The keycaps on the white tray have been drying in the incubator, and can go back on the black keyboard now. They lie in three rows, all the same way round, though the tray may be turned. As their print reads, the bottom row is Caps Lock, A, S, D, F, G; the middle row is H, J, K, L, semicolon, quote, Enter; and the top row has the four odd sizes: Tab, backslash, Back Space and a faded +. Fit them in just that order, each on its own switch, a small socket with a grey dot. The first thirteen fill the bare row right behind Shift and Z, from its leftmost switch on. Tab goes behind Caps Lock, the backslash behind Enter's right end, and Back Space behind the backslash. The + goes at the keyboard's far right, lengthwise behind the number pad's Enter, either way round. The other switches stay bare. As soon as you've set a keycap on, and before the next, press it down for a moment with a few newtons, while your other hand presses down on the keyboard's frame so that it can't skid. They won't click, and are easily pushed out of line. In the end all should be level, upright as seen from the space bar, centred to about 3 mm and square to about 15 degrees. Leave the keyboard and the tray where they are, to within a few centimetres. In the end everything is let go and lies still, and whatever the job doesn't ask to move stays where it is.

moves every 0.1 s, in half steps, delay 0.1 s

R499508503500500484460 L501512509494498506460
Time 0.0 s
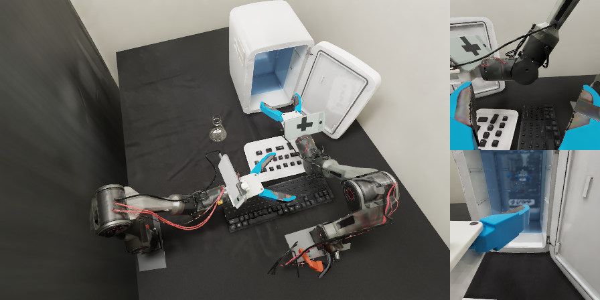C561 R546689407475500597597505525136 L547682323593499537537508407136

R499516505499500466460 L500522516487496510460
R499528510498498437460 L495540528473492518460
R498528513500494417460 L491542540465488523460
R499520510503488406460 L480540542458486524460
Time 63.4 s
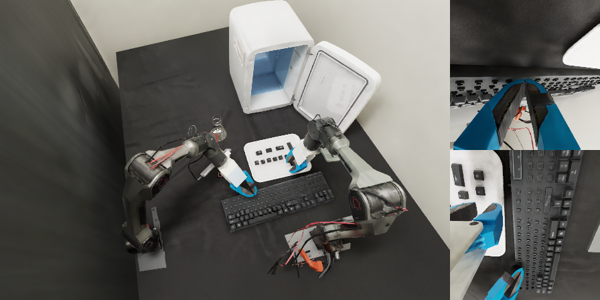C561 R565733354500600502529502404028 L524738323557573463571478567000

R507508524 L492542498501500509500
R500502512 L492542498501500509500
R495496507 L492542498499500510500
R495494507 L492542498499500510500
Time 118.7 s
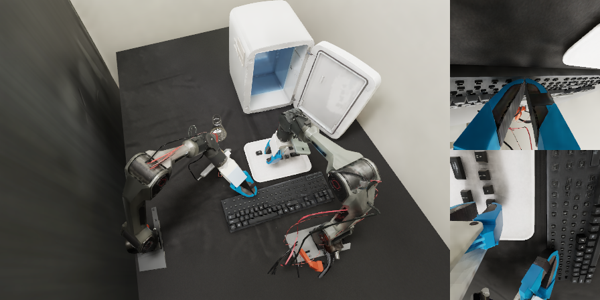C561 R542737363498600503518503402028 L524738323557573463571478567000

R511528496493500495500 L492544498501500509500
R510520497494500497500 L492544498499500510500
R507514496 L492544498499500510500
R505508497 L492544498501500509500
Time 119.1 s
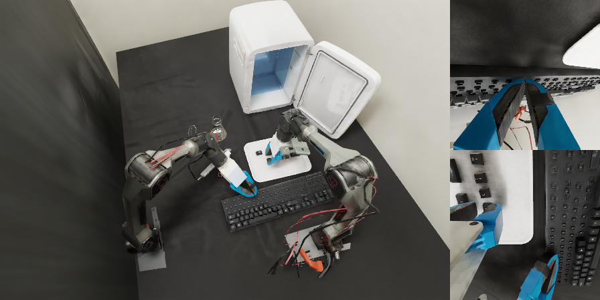C561 R543739363499600500518501402028 L524738323557573463571478567000

R502506496 L492544498501500509500
R501506497 L492544498501500509500
R501506497 L492544498499500510500
R501506497 L492544498499500510500
R501504497 L492544498501500509500
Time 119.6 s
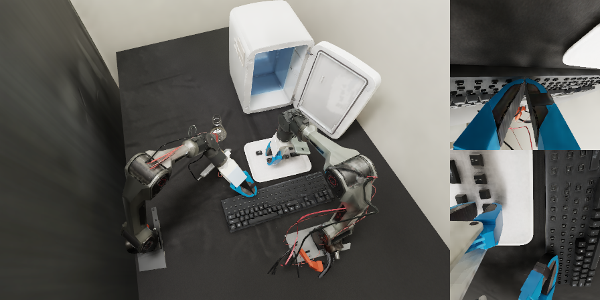C561 R543740363500600500518500402028 L524738323557573463571478567000

L492544498501500509500
L492544498501500509500
L492544498499500510500
R500500500500500500480 L492544498499500510500
R500500500500500500480 L492544498501500509500
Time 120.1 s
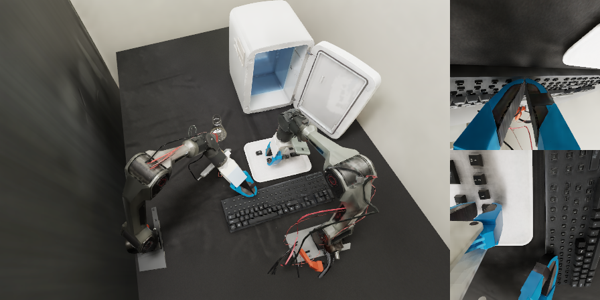C561 R543740363500600500518500402018 L524738323557573463571478567000

R500500500500500500491 L492544498501500509500
L492544498501500509500
L492544498499500510500
L492544498499500510500
R500500500500500500506 L492544498501500509500
L492544498501500509500
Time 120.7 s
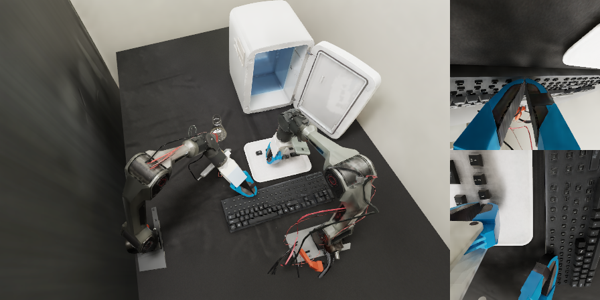C561 R543740363500600500518500402013 L524738323557573463571478567000

R500478500505500501500 L492544498501500509500
R502456499509500504500 L492544498499500510500
R500448477509498504500 L492544498499500510500
R501452451506496503500 L492544498501500509500
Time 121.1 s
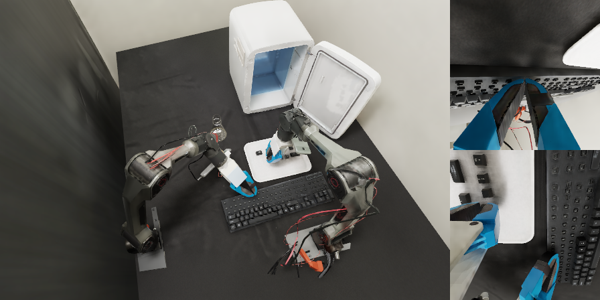C561 R543735364498600505518505402013 L524738323557573463571478567000

R503474406500494500500 L492544498501500509500
R505492372495492499500 L492544498501500509500
R504500356495490499500 L492544498499500510500
R503502355495490499500 L492544498499500510500
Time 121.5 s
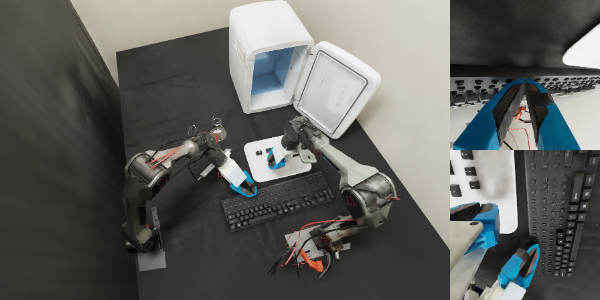C561 R543731347497600505523505403013 L524738323557573463571478567000

R503502357498492501500 L492544498501500509500
R503502357502492503500 L492544498501500509500
R501506374500494504500 L492544498501500509500
R497510391499494503500 L492544498499500510500
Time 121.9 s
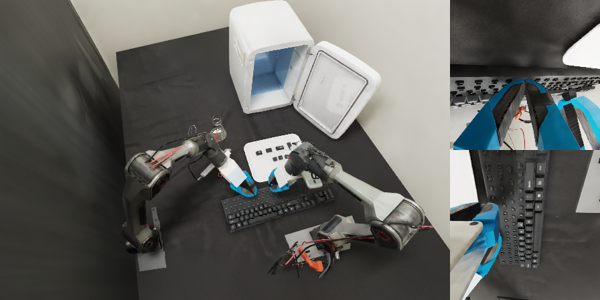C561 R542730324494600505529506405013 L524738323557573463571478567000

R497516423 L492544498499500510500
R501520446 L492544498501500509500
R505516472 L492544498501500509500
R506510490 L492544498501500509500
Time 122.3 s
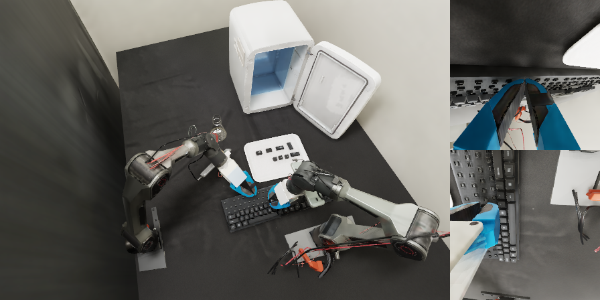C561 R541733313494600503530504405013 L524738323557573463571478567000

R503504501 L492544498499500510500
R504502502 L492544498499500510500
R504502502 L492544498501500509500
R505502501 L492544498501500509500
R504502502 L492544498501500509500
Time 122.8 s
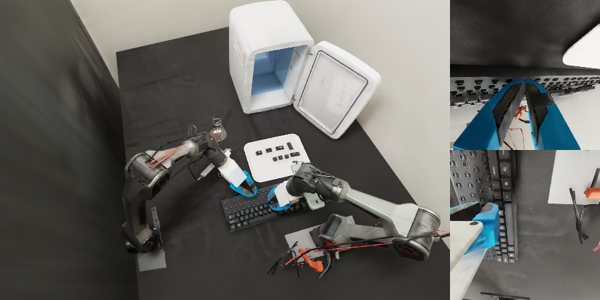C561 R541733313494600503530505405013 L524738323557573463571478567000

R504502502 L492544498499500510500
L492546498499500510500
L492544498501500509500
L492544498501500509500
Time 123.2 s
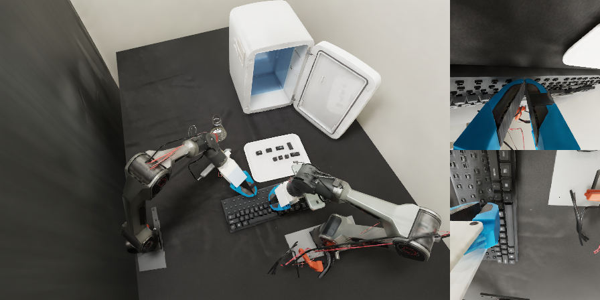C561 R542733313494600504530506405013 L524738323557573463571478567000

L492544498501500509500
R496506498497500499500 L492546498499500510500
R494510497 L492546498499500510500
R491514496496500498500 L492544498501500509500
R493514495 L492544498501500509500
R494516494494502494500 L492544498501500509500
R494516494494502494500 L492544498501500509500
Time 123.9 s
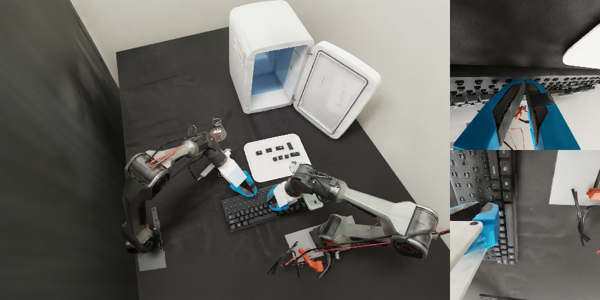C561 R541735313495600503530504405013 L524738323557573463571478567000

R494512497495502496500 L492544498499500510500
R493506500 L492544498499500510500
R494502501 L492544498501500509500
R494500501 L492544498501500509500
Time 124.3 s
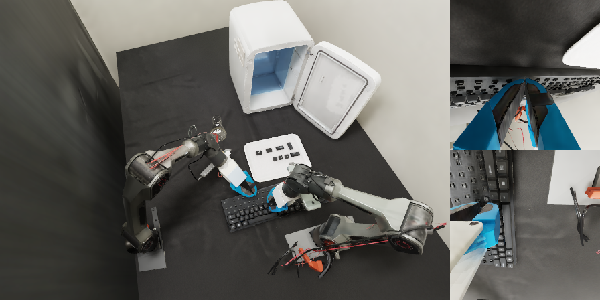C561 R540736312497600502529502404013 L524738323557573463571478567000

R496500500 L492544498501500509500
R496500500 L492544498501500509500
R496498500 L492544498499500510500
R496498500 L492544498499500510500
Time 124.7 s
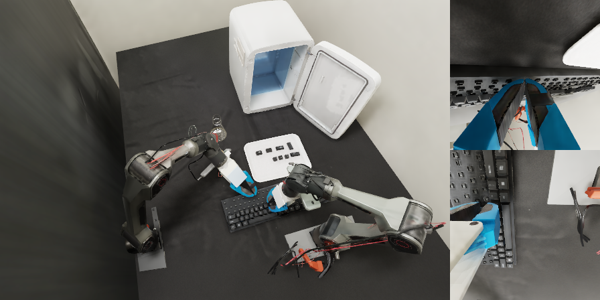C561 R540737312498600501529502404013 L524738323557573463571478567000

R496498500 L492544498501500509500
L492544498501500509500
L492544498501500509500
L492544498499500510500
L492544498499500510500
R500500500500500500514 L492544498501500509500
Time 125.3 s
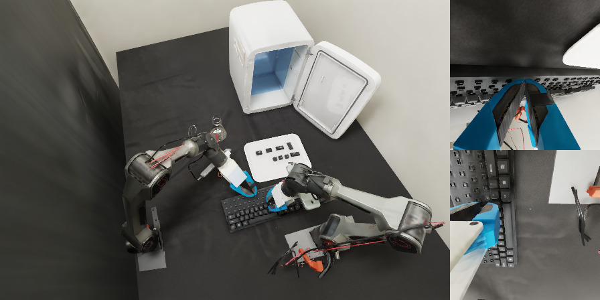C561 R540736313497600501529502404013 L524738323557573463571478567000

R500500500500500500506 L492544498501500509500
L492544498501500509500
L492544498501500509500
L492544498499500510500
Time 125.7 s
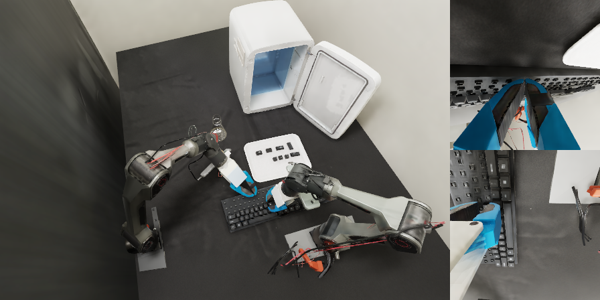C561 R540736313497600502529502404019 L524738323557573463571478567000

L492544498499500510500
L492544498501500509500
R502496499497500495500 L492544498501500509500
R502492499495500491500 L492544498501500509500
R500492500496500493500 L492544498499500510500
R505494497497500495500 L492544498499500510500
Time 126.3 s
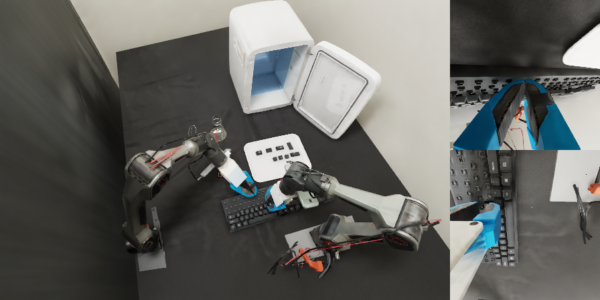C561 R539736313499600500529500404019 L524738323557573463571478567000

R505498497 L492544498501500509500
R505498497 L492544498501500509500
R505498497 L492546498501500509500
R503498498 L492546498499500510500
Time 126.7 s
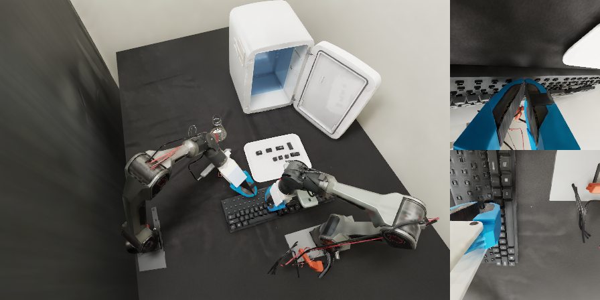C561 R539735313500600500529500404019 L524738323557573463571478567000

L492546498499500510500
L492544498501500509500
L492544498501500509500
L492546498501500509500
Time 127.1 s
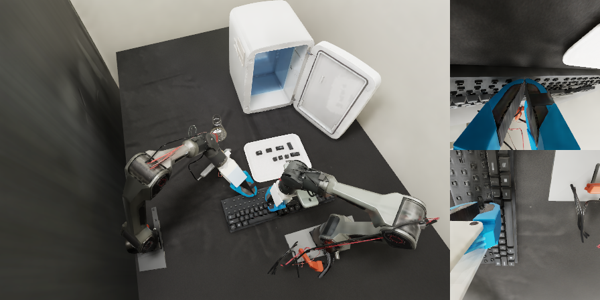C561 R539735313500600499529499404019 L524738323557573463571478567000

R505502504508500502487 L492546498499500510500
R507502508514500504487 L492546498499500510500
R507508508514500504500 L492544498501500509500
R505516509509500504500 L492544498501500509500
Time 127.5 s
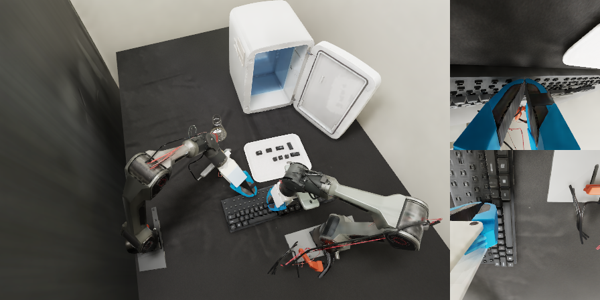C561 R540735312500600503529503404003 L524738323557573463571478567000

R502514508505500501500 L492544498501500509500
R501514506 L492544498501500509500
R501514506 L492544498499500510500
R503514505 L492544498499500510500
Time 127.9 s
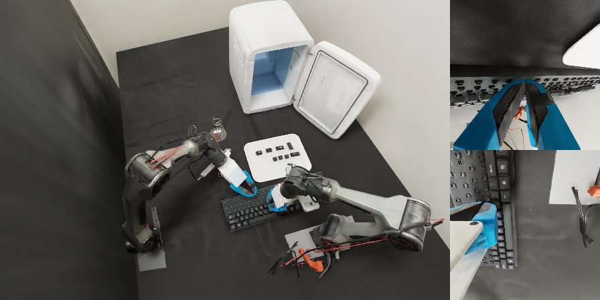C561 R540737313499600504529504404003 L524738323557573463571478567000

R505512504 L492544498501500509500
R505508504 L492544498501500509500
R505508504 L492544498501500509500
R504508502 L492544498499500510500
R504508502 L492544498499500510500
R504508502 L492544498501500509500
R504508502 L492544498501500509500
R501490502497498502526 L492544498501500509500
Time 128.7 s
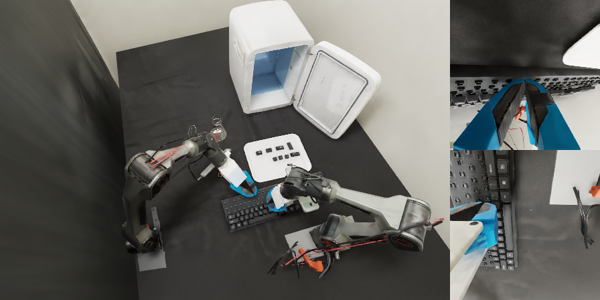C561 R540737313499600505529505404003 L524738323557573463571478567000

R500474500493498504526 L492544498499500510500
R512466516496498505514 L492546498499500510500
R518458531499500510500 L492546498501500509500
R518464575501500506500 L492544498501500509500
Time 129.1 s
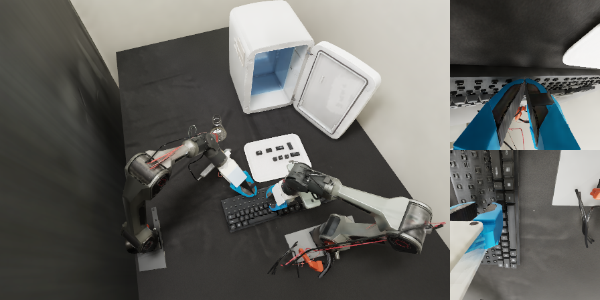C561 R542734317497600504528505404028 L524738323557573463571478567000

R516476607500500500500 L492544498501500509500
R511486626 L492544498501500509500
R509492631496500498500 L492546498499500510500
R510494633500500500500 L492546498499500510500
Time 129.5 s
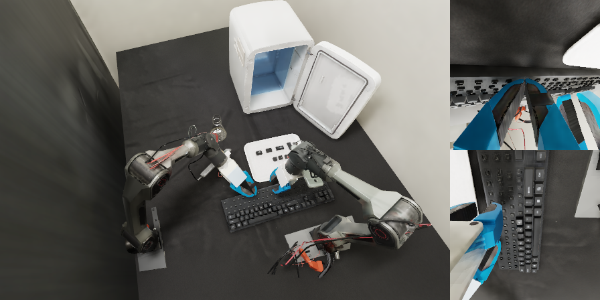C561 R545732336499600503527504404028 L524738323557573463571478567000

R508494634 L492544498501500509500
R507496619502502503500 L492544498501500509500
R506500605 L492544498501500509500
R502506575 L492544498499500510500
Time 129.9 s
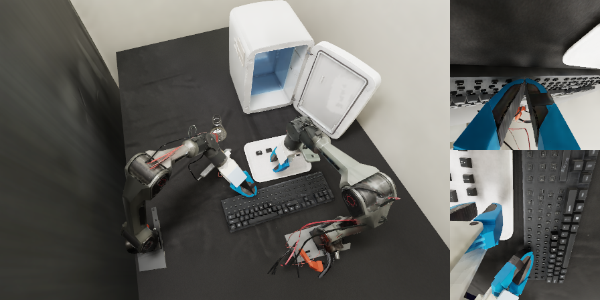C561 R547733357499600504526504404028 L524738323557573463571478567000

R500510551498500501500 L492544498501500509500
R496506525 L492544498501500509500
R495498515 L492544498501500509500
R497494506 L492544498499500510500
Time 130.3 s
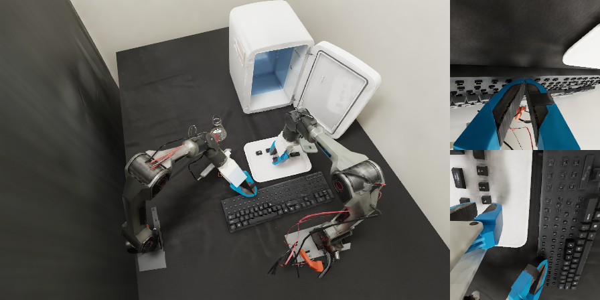C561 R547736362500600502526502403028 L524738323557573463571478567000

R497492506 L492544498499500510500
R496492505 L492544498501500509500
R498492504 L492544498501500509500
R498492504 L492544498501500509500
R498494501 L492544498499500510500
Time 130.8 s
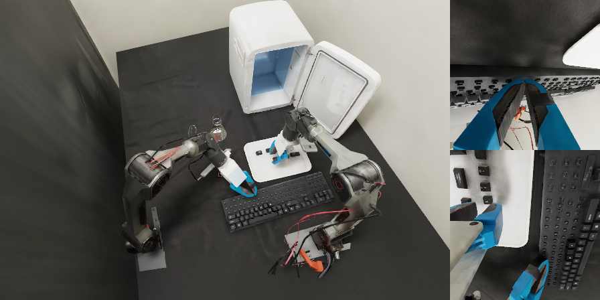C561 R547735363499600503526503404028 L524738323557573463571478567000

R498496501 L492544498501500509500
L492544498501500509500
L492544498501500509500
L492544498499500510500
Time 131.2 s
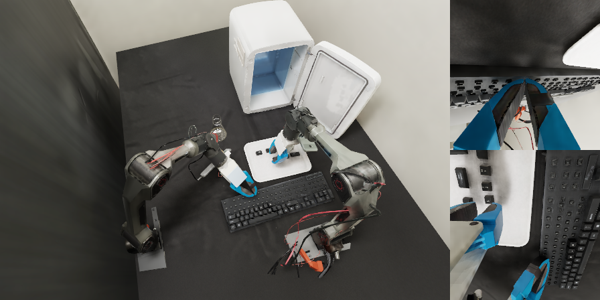C561 R547735363499600503526503404028 L524738323557573463571478567000

R505506501 L492544498499500510500
R511514503497500499500 L492542498501500509500
R513518502 L492544498501500509500
R513522499 L492544498501500509500
R509520499 L492544498501500509500
R508522498495500499500 L492544498499500510500
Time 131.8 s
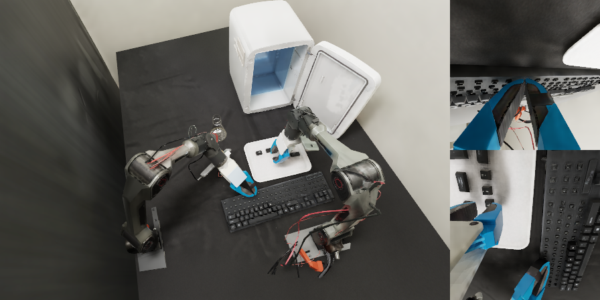C561 R549736364499600503526503404028 L524738323557573463571478567000

R509526495494500497500 L492544498499500510500
R510528494494500497500 L492544498501500509500
R507520496 L492544498501500509500
R505514497 L492544498501500509500
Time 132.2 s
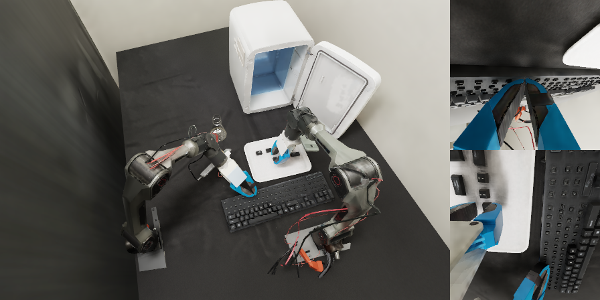C561 R550739364500600500526500403028 L524738323557573463571478567000

R502510496 L492544498499500510500
R502510496 L492544498499500510500
R504510495 L492544498501500509500
R504508495 L492544498501500509500
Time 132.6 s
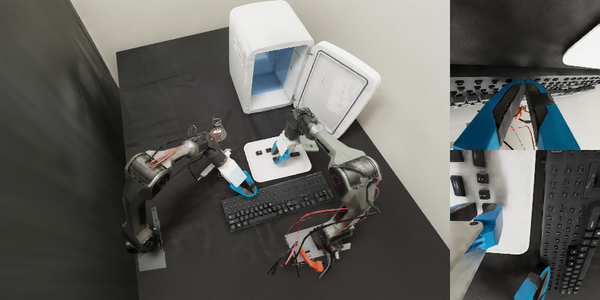C561 R550739364500600500526500403028 L524738323557573463571478567000

R502504496 L492544498501500509500
L492544498499500510500
L492544498499500510500
L492544498501500509500
R500500500500500500480 L492544498501500509500
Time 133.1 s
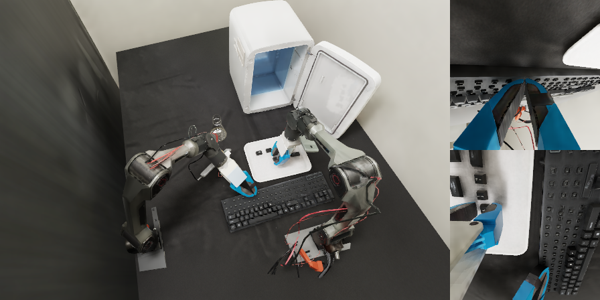C561 R550740363500600500526500403028 L524738323557573463571478567000

R500500500500500500480 L492544498501500509500
R500500500500500500491 L492544498501500509500
L492544498499500510500
L492544498499500510500
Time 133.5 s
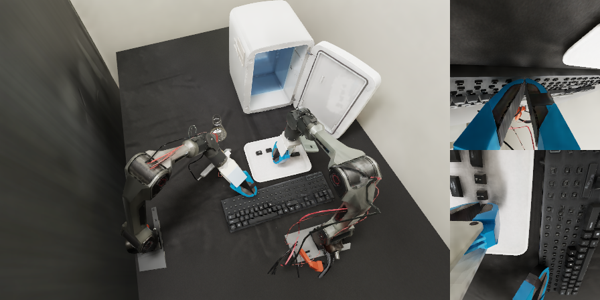C561 R550740363500600499526500403013 L524738323557573463571478567000

L492544498501500509500
R500500500500500500506 L492544498501500509500
L492544498501500509500
R500478500503500501500 L492544498501500509500
R500456500506500503500 L492544498499500510500
R499448478509500504500 L492544498499500510500
R495446456509498504500 L492544498501500509500
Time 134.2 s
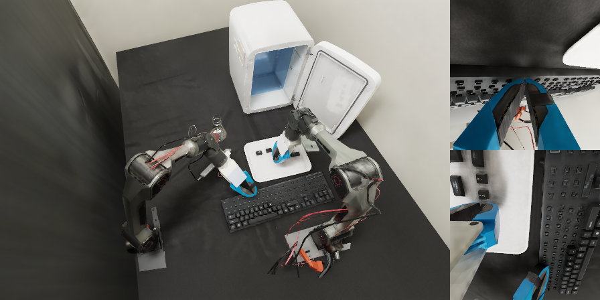C561 R550736363499600503526503403013 L524738323557573463571478567000

R492464414504498502500 L492544498501500509500
R487484383497498499500 L492544498501500509500
R486494365496498500500 L492544498501500509500
R487494362 L492544498499500510500
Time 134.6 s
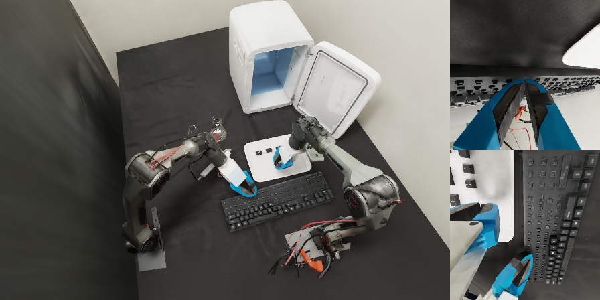C561 R548732347498600504528504404013 L524738323557573463571478567000

R488494364500498504500 L492544498499500510500
R488494364503498505500 L492544498501500509500
R490498379504498507500 L492544498501500509500
R492502394502500508500 L492544498501500509500
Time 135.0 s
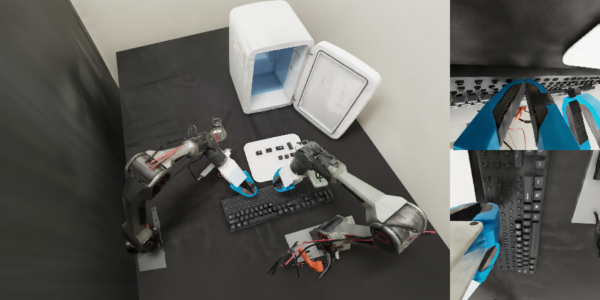C561 R546731325495600505531506405013 L524738323557573463571478567000

R495508427 L492544498501500509500
R497512451 L492546498499500510500
R499508475 L492546498499500510500
R499502491 L492544498501500509500
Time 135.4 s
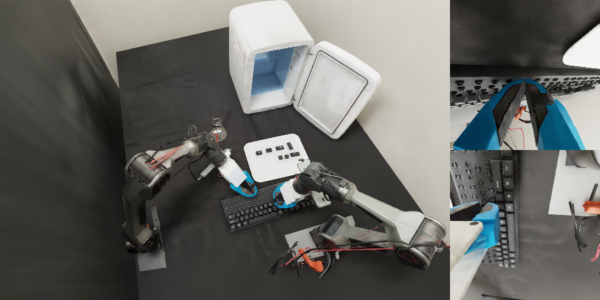C561 R546734314494600504530506405013 L524738323557573463571478567000

R497496502 L492544498501500509500
R496496505 L492544498501500509500
R496496505 L492544498499500510500
R498496504 L492544498499500510500
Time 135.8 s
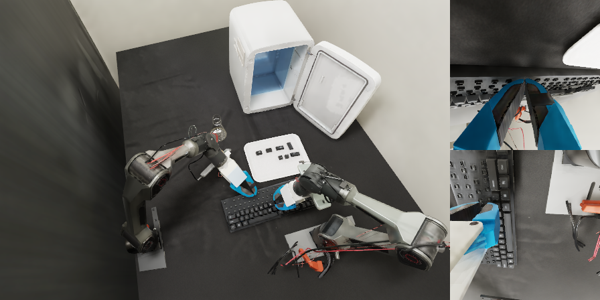C561 R546734314493600504530506405013 L524738323557573463571478567000

L492544498501500509500
L492544498501500509500
L492544498501500509500
L492544498501500509500
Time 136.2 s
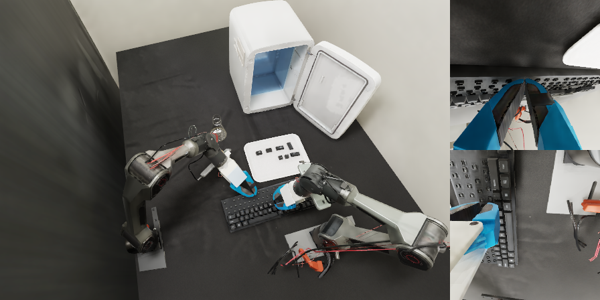C561 R546733314493600505530507405013 L524738323557573463571478567000

R497504499499500498500 L492544498499500510500
R492510498 L492544498499500510500
R489514497496500498500 L492544498501500509500
R493512500 L492544498501500509500
R496514498494500494500 L492546498501500509500
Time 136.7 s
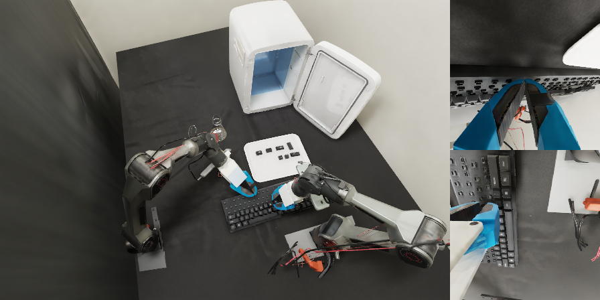C561 R545734314494600505530506405013 L524738323557573463571478567000

R494516497494500494500 L492546498501500509500
R494510497495502496500 L492546498501500509500
R494504501 L492546498499500510500
R495500503 L492546498499500510500
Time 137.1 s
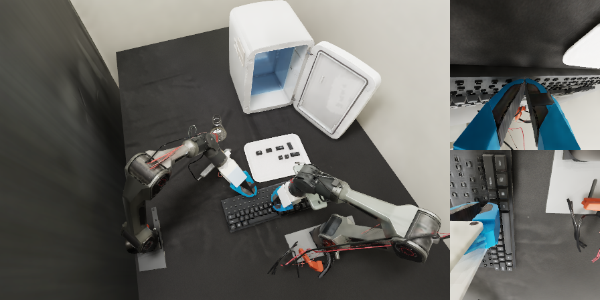C561 R545736313496600502529503404013 L524738323557573463571478567000

R495498503 L492546498499500510500
R495498503 L492546498501500509500
R495498503 L492544498501500509500
R497498502 L492544498501500509500
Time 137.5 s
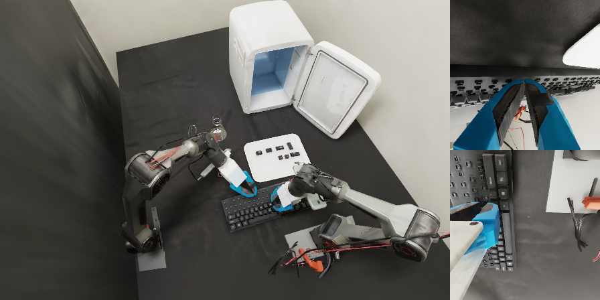C561 R545736314496600502529503404013 L524738323557573463571478567000

L492546498499500510500
L492546498499500510500
L492544498501500509500
L492544498501500509500
R500500500500500500514 L492544498499500510500
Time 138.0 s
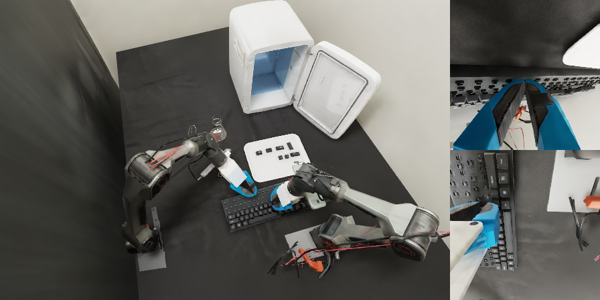C561 R544736314496600502529503404013 L524738323557573463571478567000

R500500500500500500506 L492544498499500510500
R500500500 L492544498501500509500
L492544498501500509500
L492544498501500509500
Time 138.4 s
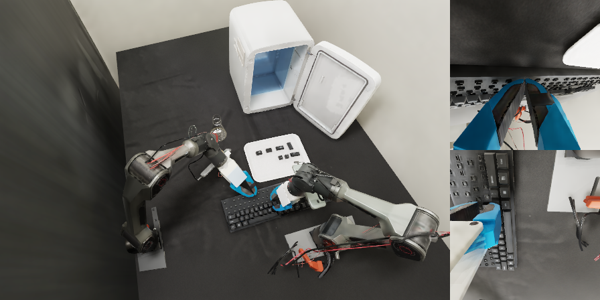C561 R544736314496600502529503404019 L524738323557573463571478567000

L492544498499500510500
L492544498499500510500
R500496500497500495500 L492544498501500509500
R500492500492500491500 L492544498501500509500
R502494499493500492500 L492544498501500509500
R505498497497500495500 L492544498499500510500
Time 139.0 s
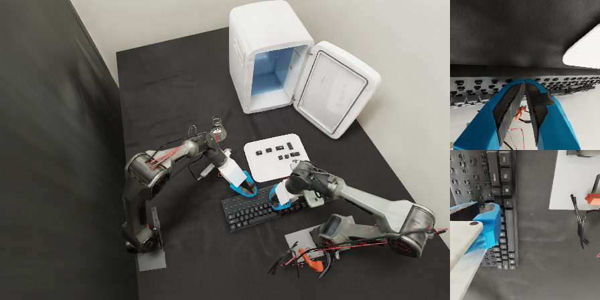C561 R543735315499600500529501404019 L524738323557573463571478567000

R506500494 L492544498499500510500
R504500495 L492544498501500509500
R505500497 L492544498501500509500
R503500498 L492544498501500509500
